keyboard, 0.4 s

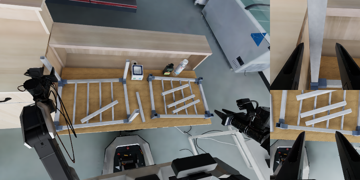R 519 518 166, -10 71 69, 99 0 15, 43. L -369 663 402, -13 11 99, 99 -2 13, 44. Camera 947, 16 89 42, 98 -18 0

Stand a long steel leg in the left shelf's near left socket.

L> d38 f4 s38 k7 e1 l6
